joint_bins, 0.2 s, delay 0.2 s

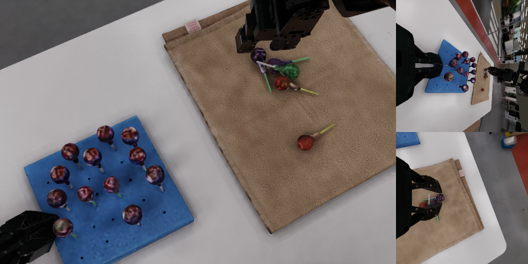R joints -62 -27 48 -47 -110 54 -58, 602 -274 44, 25 -5 -97, -35 -94 -4, 34. L joints -19 40 -27 -86 10 16 -53, 491 147 27, 28 -73 -62, -94 -34 -3, 0. Camera 236 38 745, 36 -19 -91, -46 -89 0

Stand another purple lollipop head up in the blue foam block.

127 130 130 133 132 127 133 94 128 128 128 128 128 128 128 0
